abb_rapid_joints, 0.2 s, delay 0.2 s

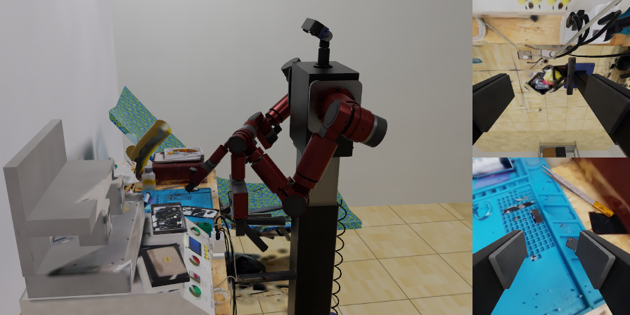R joints 147 -115 2 37 19 -79 -82, 514 -124 43, 57 -25 -78, -40 -92 0, 54. L joints -113 -90 106 -117 -12 140 -23, 370 429 139, -2 -2 -100, -1 -100 2, 78. Camera 517 1776 864, -10 -93 -34, -99 10 0
T_ROB_R: MoveAbsJ [146.8,-114.9,2.1,37.3,19.0,-78.7,-82.0], vmax, fine, tool0;
T_ROB_R: g_MoveTo 54.4;
T_ROB_L: MoveAbsJ [-113.3,-89.9,106.2,-117.1,-11.8,139.5,-23.3], vmax, fine, tool0;
T_ROB_L: g_MoveTo 77.6;

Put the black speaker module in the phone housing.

T_ROB_R: MoveAbsJ [146.4,-113.7,3.8,38.2,17.5,-86.5,-73.6], vmax, fine, tool0;
